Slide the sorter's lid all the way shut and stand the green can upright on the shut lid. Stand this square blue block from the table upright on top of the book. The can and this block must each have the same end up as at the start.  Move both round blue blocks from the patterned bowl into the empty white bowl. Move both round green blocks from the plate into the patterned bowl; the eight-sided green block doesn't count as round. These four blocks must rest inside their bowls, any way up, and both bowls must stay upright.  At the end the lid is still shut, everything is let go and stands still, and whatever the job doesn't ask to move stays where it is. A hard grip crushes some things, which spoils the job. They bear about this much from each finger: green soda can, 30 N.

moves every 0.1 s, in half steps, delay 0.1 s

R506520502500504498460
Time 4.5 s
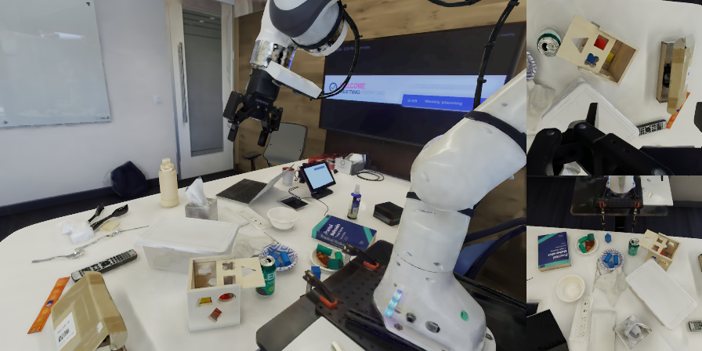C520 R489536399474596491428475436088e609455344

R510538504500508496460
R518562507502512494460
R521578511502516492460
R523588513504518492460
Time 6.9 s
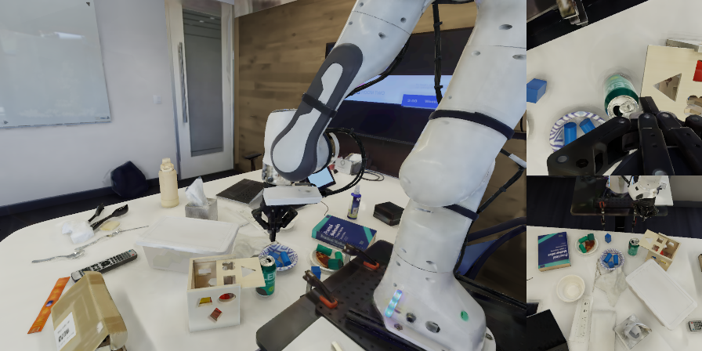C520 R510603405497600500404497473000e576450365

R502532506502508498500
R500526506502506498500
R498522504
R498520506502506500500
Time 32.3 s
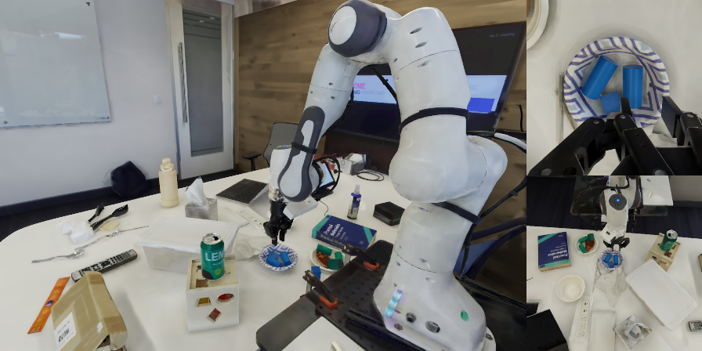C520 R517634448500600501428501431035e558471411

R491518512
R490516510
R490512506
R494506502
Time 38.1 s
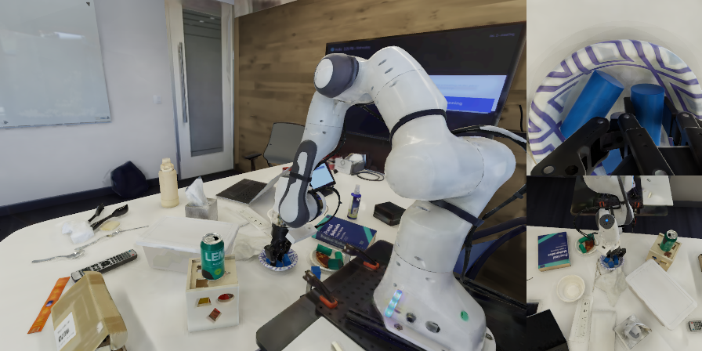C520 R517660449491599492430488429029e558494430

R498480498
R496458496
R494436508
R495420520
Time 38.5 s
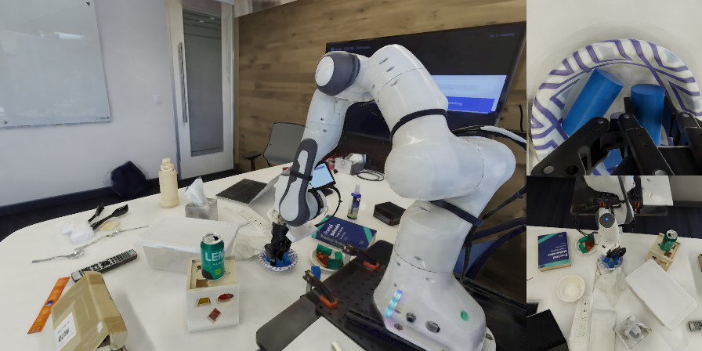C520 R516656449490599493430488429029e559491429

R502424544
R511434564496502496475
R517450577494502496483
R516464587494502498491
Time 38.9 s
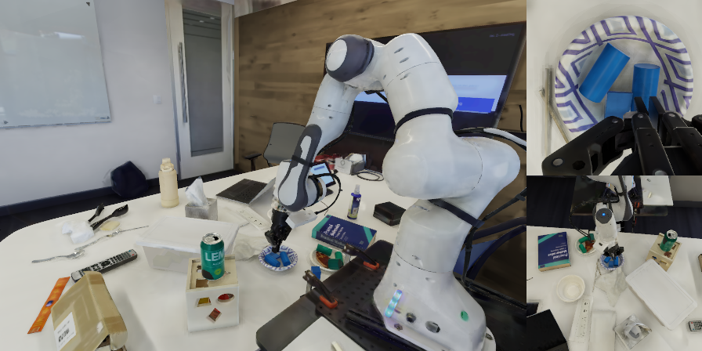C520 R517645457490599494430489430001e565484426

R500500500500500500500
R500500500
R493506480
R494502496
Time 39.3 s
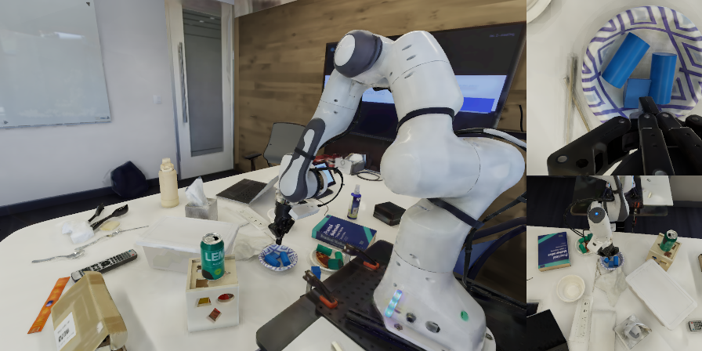C520 R519644460490599493430488430000e568483426

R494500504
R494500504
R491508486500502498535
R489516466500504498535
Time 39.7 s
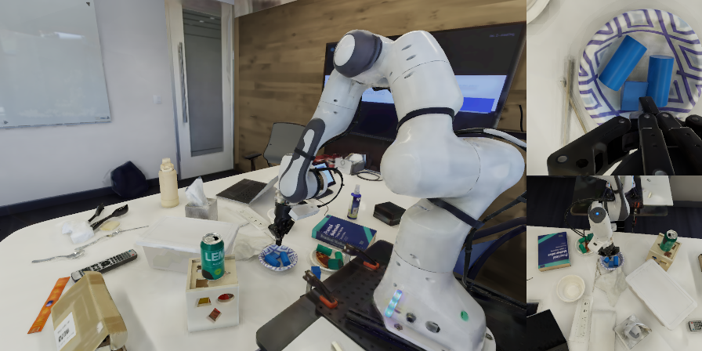C520 R519644459490599493430488430003e567483426

R484534449498506498532
R483546443498508498522
R486546453498508498512
R489552470498508498500
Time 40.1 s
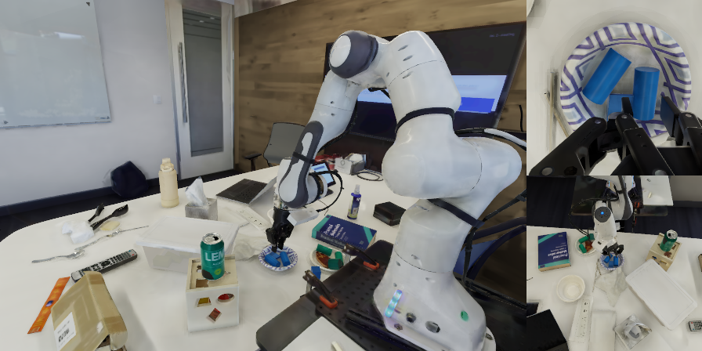C520 R517646453490599492430488430034e564483426

R491554486500506498500
R492554496500506500500
R490552502
R488548507
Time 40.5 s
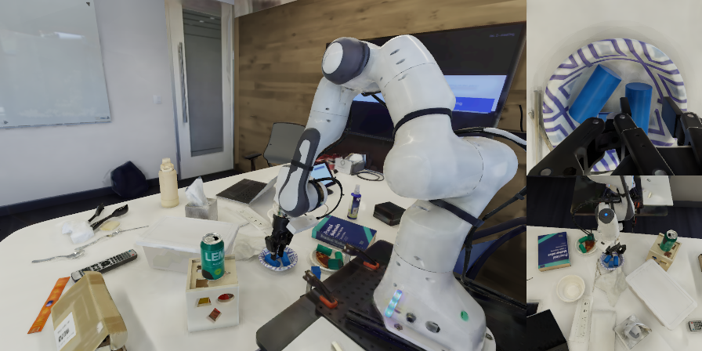C520 R517651449491599492429488431035e561487427

R486540509
R486536509
R486536509
R486538509
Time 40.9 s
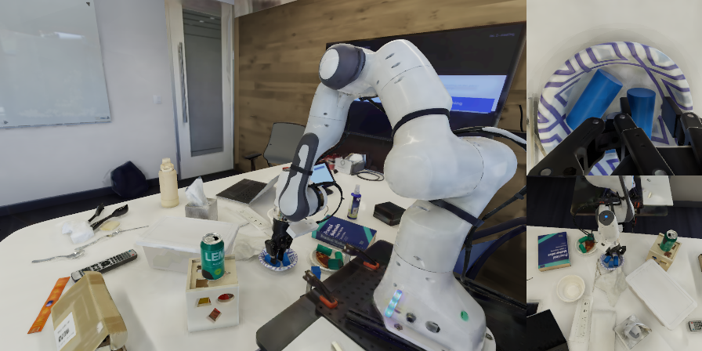C520 R517655448490599492429487431035e560490428

R486540507
R486536507
R486530507
R486524509
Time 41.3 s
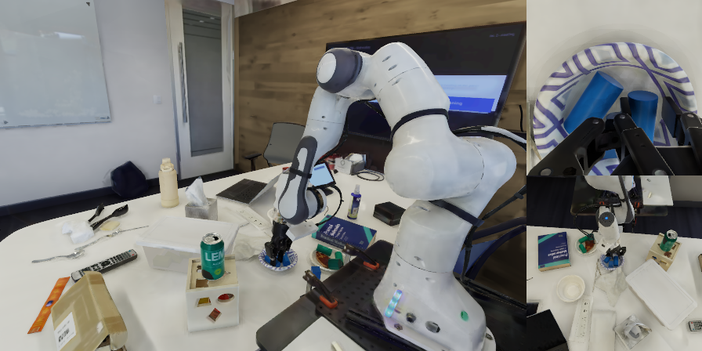C520 R517657448490599492429487431035e558492429

R488522511
R490518508
R494514504
R496508502
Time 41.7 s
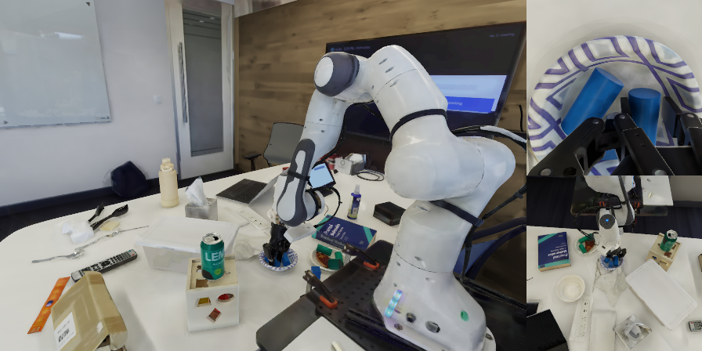C520 R515659449491599492428488432035e557494430

hold
hold
R502496500
R502496498
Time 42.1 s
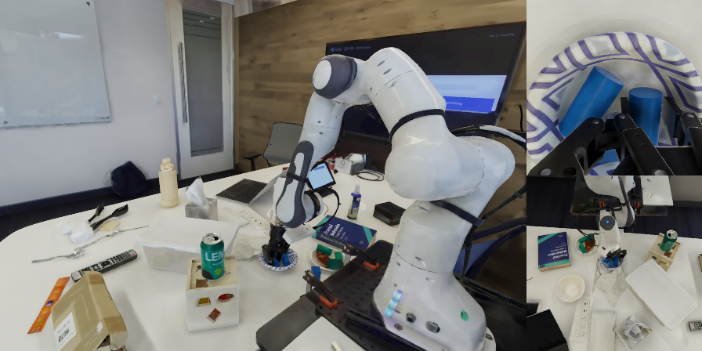C520 R515660450491599492427488432035e556495430

R502496498
R502496498
R502496498
R502496498
R502496498
R502496498
R502496498500500500465
R502496498500500500465
R502496498500500500468
R502496498500500500471
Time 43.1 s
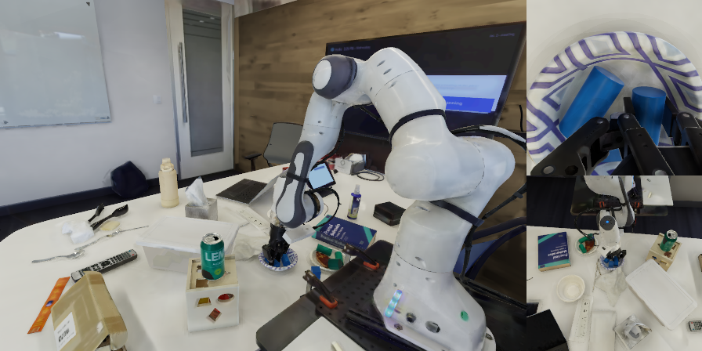C520 R515660450491599492427488432029e556495430

R502496498500500500471
R502496498500500500471
R502496498
hold
hold
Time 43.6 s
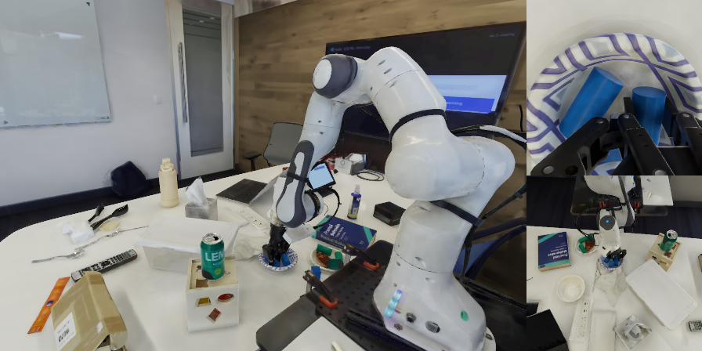C520 R515660449491599492427488432029e557495430

hold
R504482496
R508462492
R514440501502500498490
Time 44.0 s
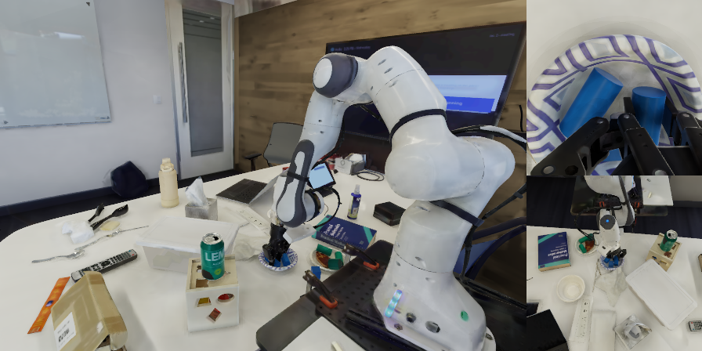C520 R516659449491599492427488432029e557493429

R520424509
R526424535502500496490
R530434553502500492490
R529448569502500492490
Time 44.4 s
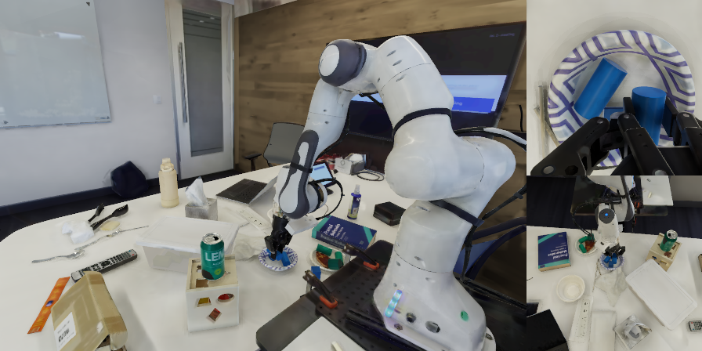C520 R517650452491599496427490433029e560486426

R525460575500496492490
R522470583500496492490
R520478591500494492490
R516484595500494492490
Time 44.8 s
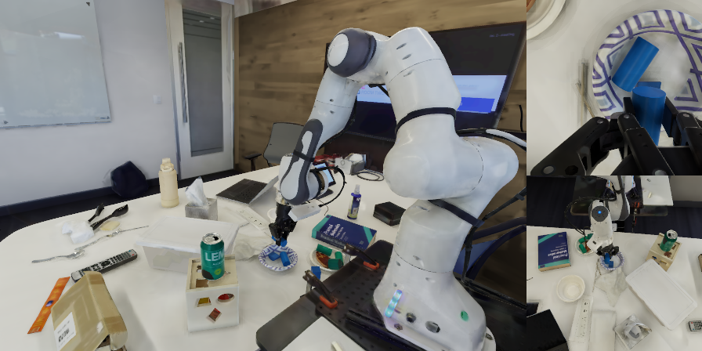C520 R522643463494600498425495434029e564481424

R514488595500494492490
R514490597500494492490
R514494597502494492490
R516500601502494492490
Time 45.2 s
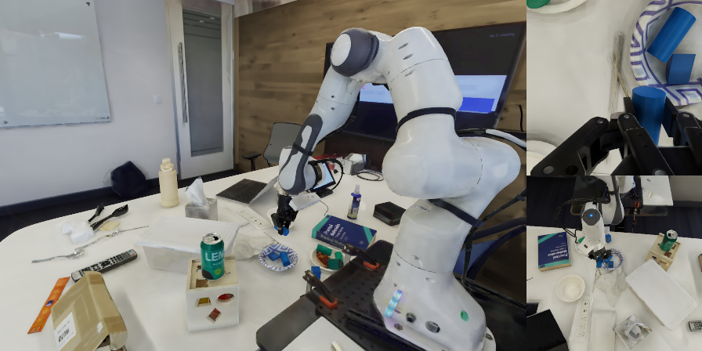C520 R524639476497600501425499434029e566481424

R516506601500494492490
R517512603500494492490
R517518605500496494490
R517522605500496494490
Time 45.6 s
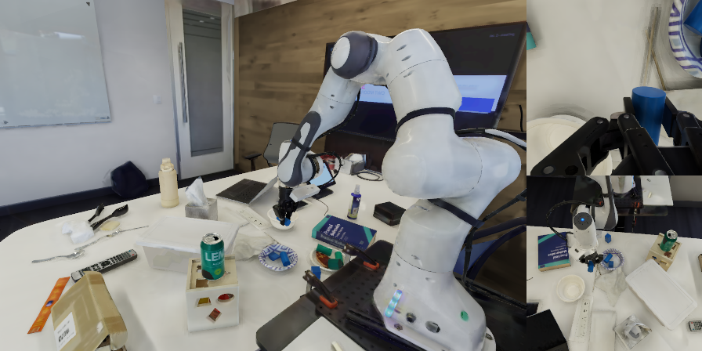C520 R527636490501600504425503433029e567483426

R517524605500496492490
R517528605500494492490
R515530607500494492490
R515536607500494492490
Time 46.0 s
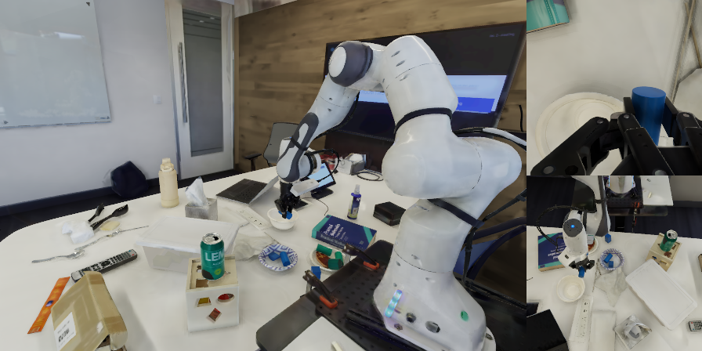C520 R530636503503600507425507434029e567487429

R515542607500496492490
R515554603500496492490
R514566599500496492490
R512580584500494492490
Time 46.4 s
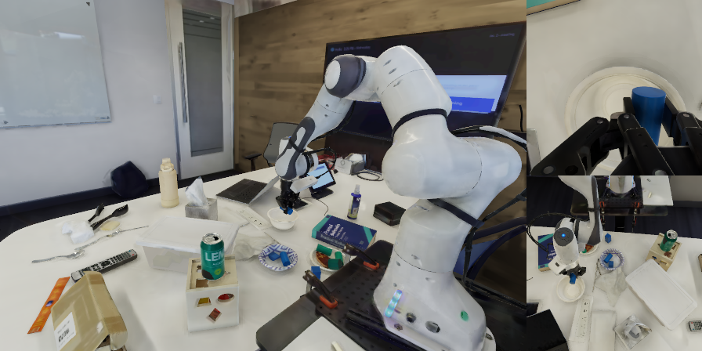C520 R532638517506599510426511434029e566495433

R507586566500494494490
R504584552498494494490
R502566536498494494490
R501556528498494494490
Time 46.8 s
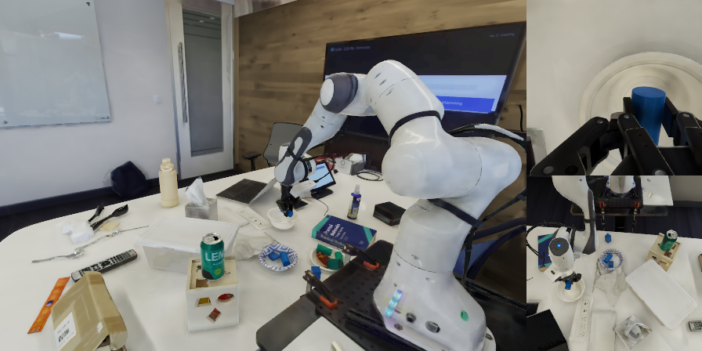C520 R534646524507599511426513434029e565504437

R501550520498494494490
R501546516498494494490
R503546514498494494490
R503544512498496494490
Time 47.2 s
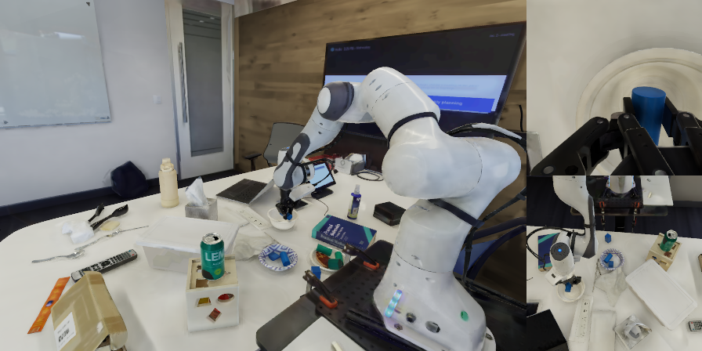C520 R533651526508599511426513434029e564509439

R503538512498496496490
R503536512498496496490
R503538512
R505538512
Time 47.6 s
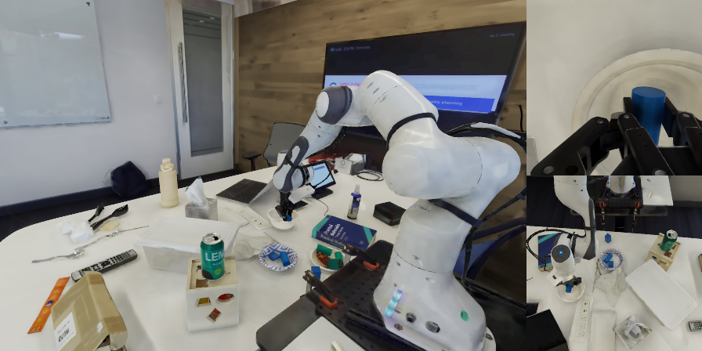C520 R533654526509599511426514434029e563512439

R504536510
R502530510
R502526510
R500522510
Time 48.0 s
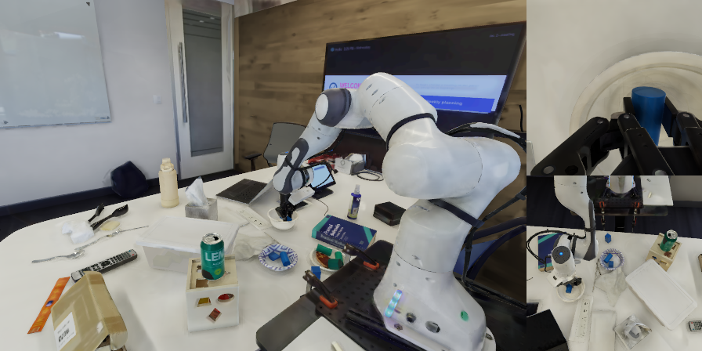C520 R534655526509599511426514434029e563513439

R502522510
R502522510
R502520508
R502516506
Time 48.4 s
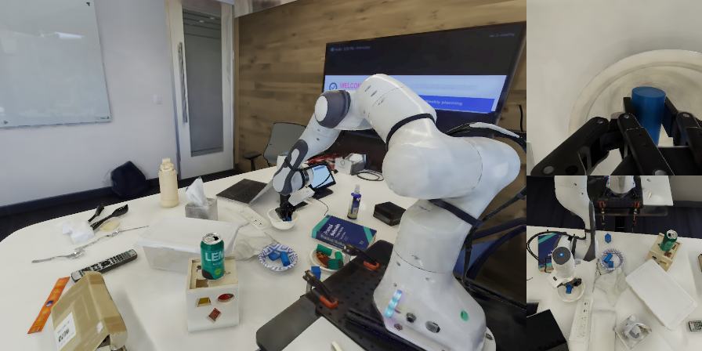C520 R534657527509599511427514433029e563515440

R502508504
hold
R500496502
R500494500
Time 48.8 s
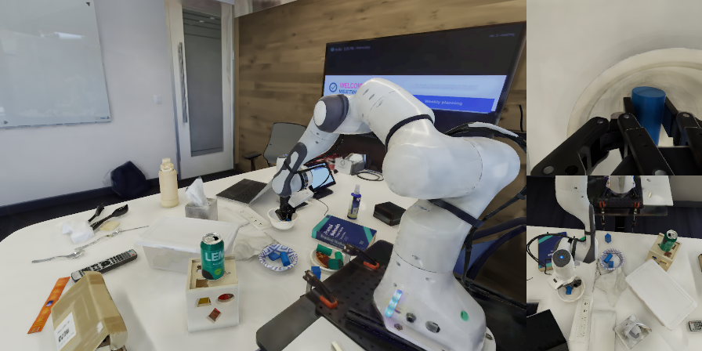C520 R534659528510599510428514432029e563517440

R500496498
R500498496
R500498494
R500498494
R500498494
R502498496
R502498496
R502498496500500500514
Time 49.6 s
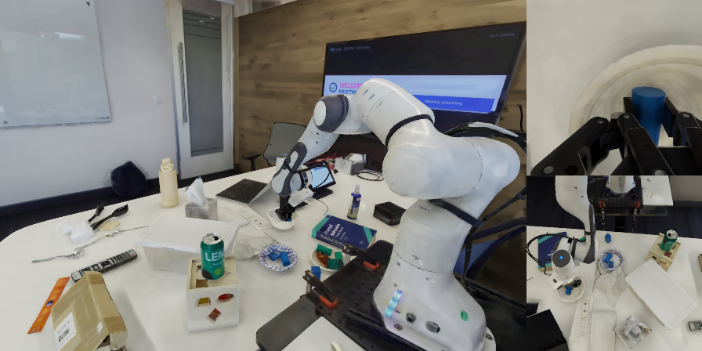C520 R534658528510599510428515432029e563517440

R502498496500500500506
R502498496500500500506
R502498496
R502498496
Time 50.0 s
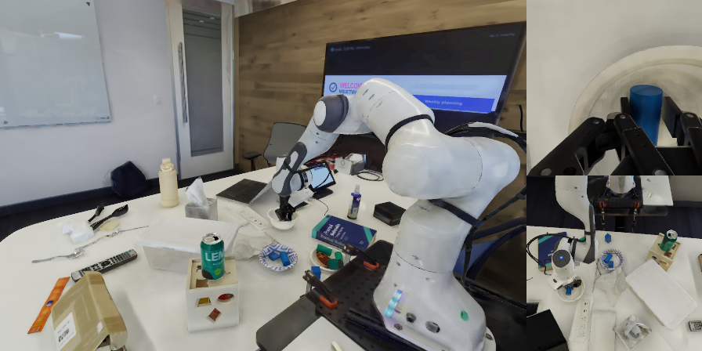C520 R534659528510599510428514432035e563517440

R500496498
R500496498
R500496500
hold
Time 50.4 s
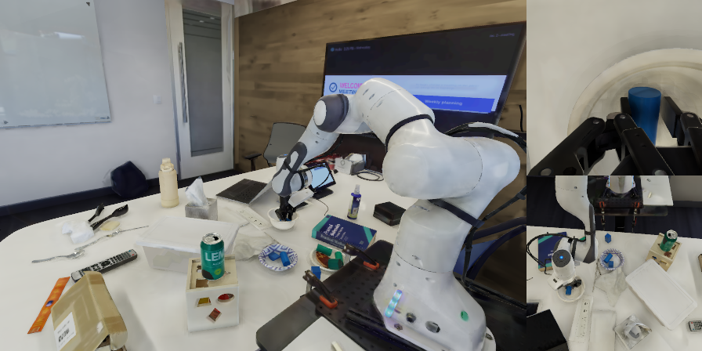C520 R534658527510599510428514432035e563517440

hold
hold
R496480498
R494460496
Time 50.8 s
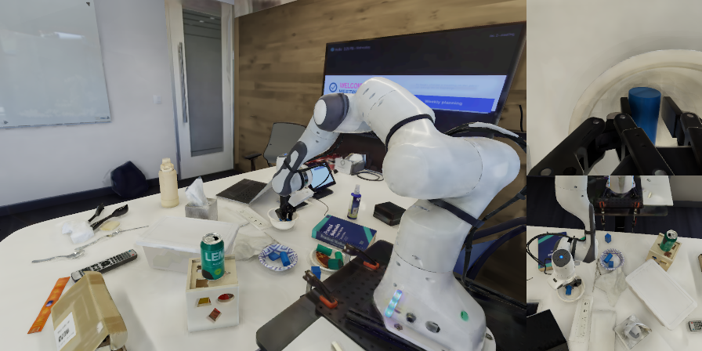C520 R534658527510599510428514432035e563516440

R492434492500504500500
R489414486500508500500
R488410464498514500500
R490414444496520500500
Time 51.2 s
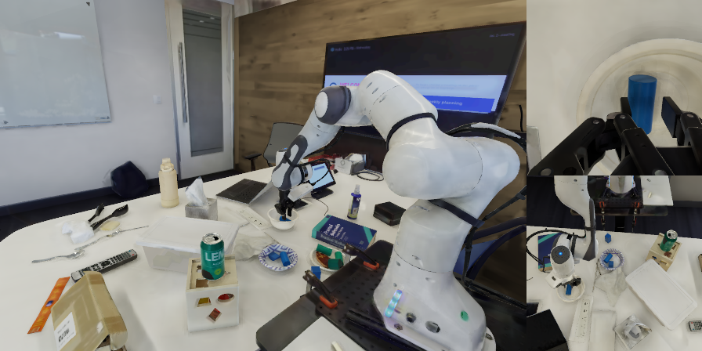C520 R532648527510599512427515433035e562508438

R491428422496524500500
R492442408496524500500
R494456398496524500500
R491464394498524500500
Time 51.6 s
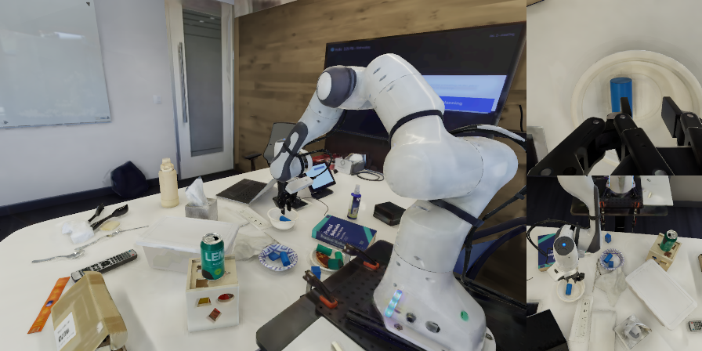C520 R530640519511599510422514439035e561498433

R489472396500524502500
R489476396500524502500
R490482398500524502500
R488484400502524502500
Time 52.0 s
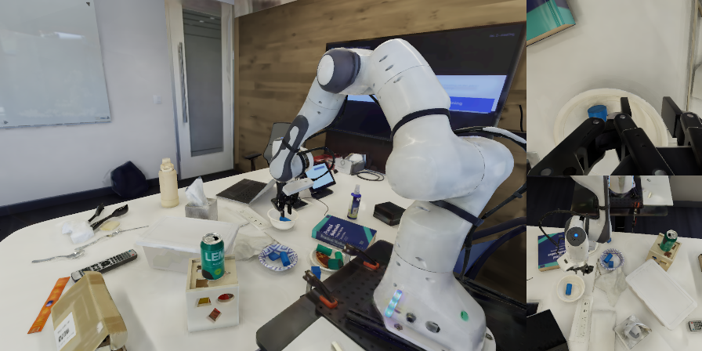C520 R529636504512599507416514447035e559489427

R488486402502524504500
R486488403502524504500
R486490403502524504500
R486492405502524504500
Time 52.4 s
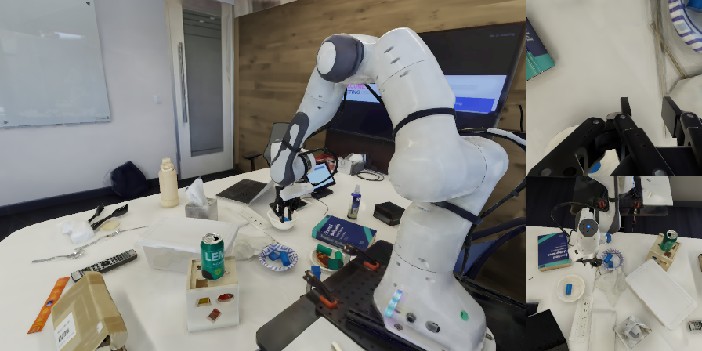C520 R528635490513599506411514456035e556482421

R484494407502524502500
R484494407502524502500
R484496407502524502500
R482496413502522504500
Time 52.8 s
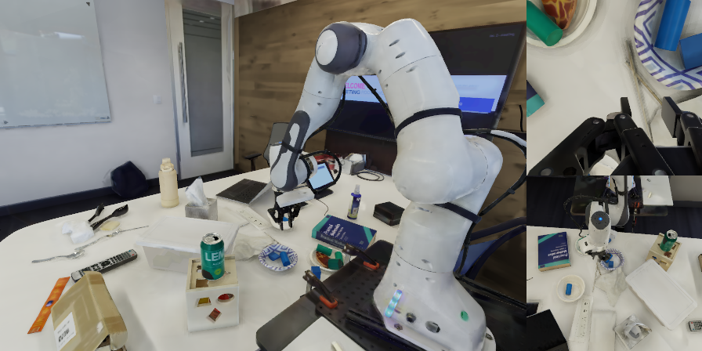C520 R527636473513599504407514466035e553477415

R485496437502518504500
R488496448502516504500
R488496458502514504500
R486498461502514502500
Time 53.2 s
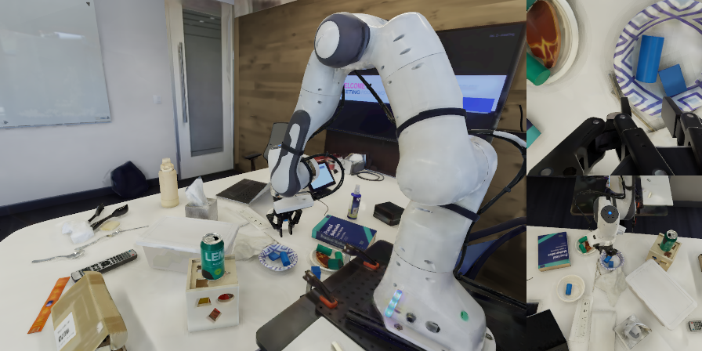C520 R526636464513599503405513472035e552475411

R484500465502512502500
R485498477502510502500
R485498483502508504500
R485498487504508504500
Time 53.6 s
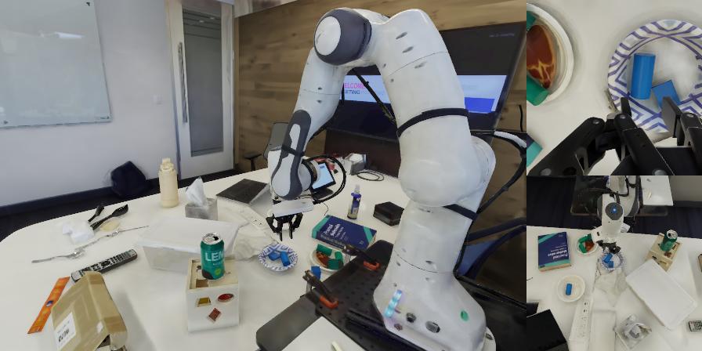C520 R526636458513599502404514477035e551474409

R487498487504508504500
R485500485502508502500
R483500485502506502500
R483498489502506502500
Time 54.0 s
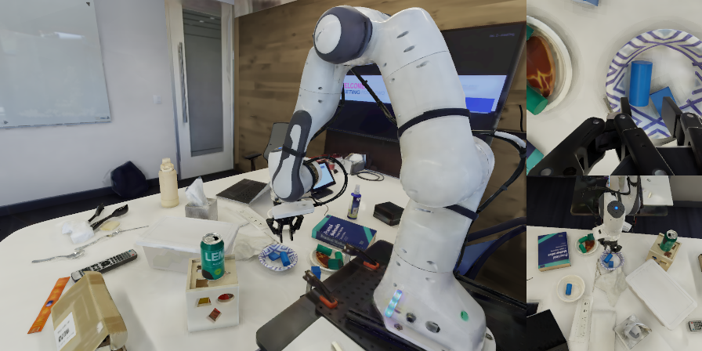C520 R526636455513599502403513479035e550473407

R484498495502506502500
R486498501
R486498505
R486498507
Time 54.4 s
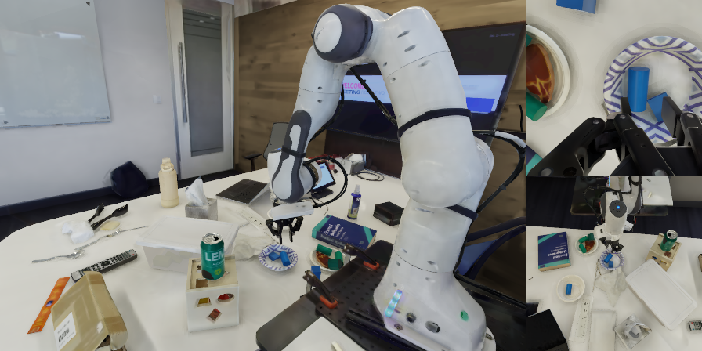C520 R525636453513599502403514480035e549473406

R486498507
R486498505
R486500505
R490500504
R492502504
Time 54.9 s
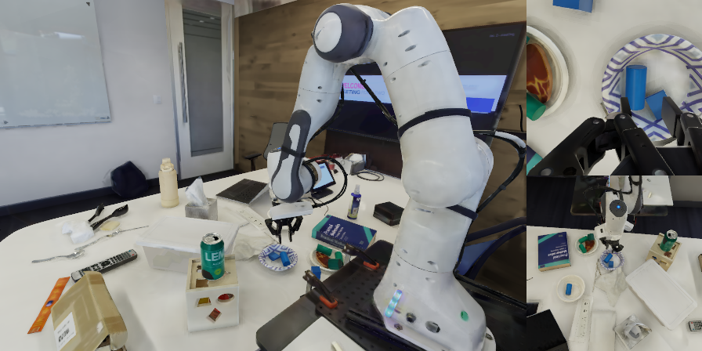C520 R524636453513599503403513482035e549473406

R496502504
R496502504
R496502504
R498502504
hold
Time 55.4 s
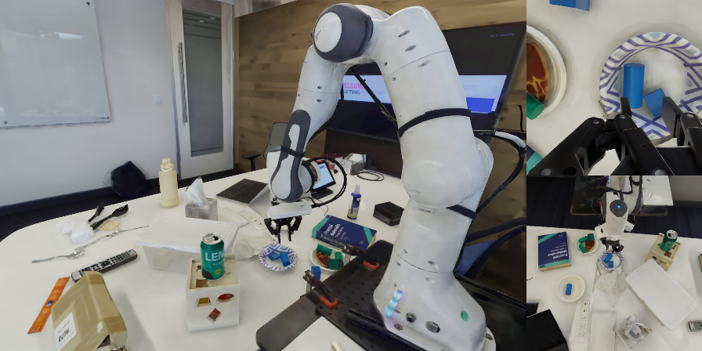C520 R524635454512599503402513482035e549473406

hold
R502504500
R502504500
R502504500
R502504500
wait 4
